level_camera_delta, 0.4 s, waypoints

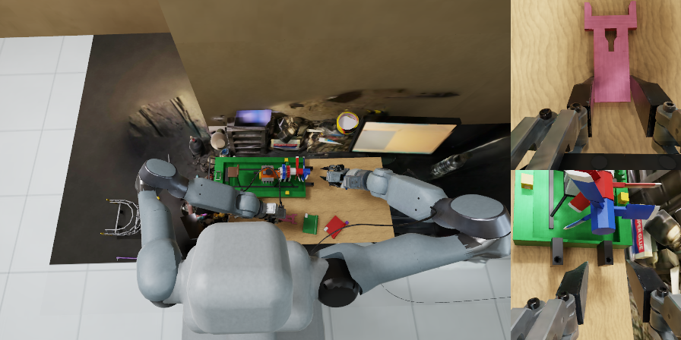R 278 1149 338, -49 79 36, 1 -41 91, 34. L 107 1298 162, 51 86 -5, -9 0 -100, 30. Camera 1460, -1 96 29, 100 1 0

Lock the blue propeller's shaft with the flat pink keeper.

R500500500500500500499 L499492501500500502493
